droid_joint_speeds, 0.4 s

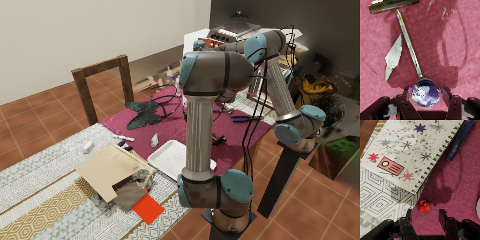R joints 83 -49 74 -116 -90 -38, 747 -269 58, 0 0 -100, -51 86 0, 54. L joints 45 -65 109 -134 -90 -25, 492 5 18, -1 0 -100, 34 94 0, 65. Camera -199 759 875, 57 -52 -63, -67 -74 0

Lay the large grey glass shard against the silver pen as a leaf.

[0.00, 0.00, 0.00, 0.00, 0.00, 0.00, 0.38, 0.06, -0.27, 0.01, 0.26, 0.00, -0.24, 0.26]
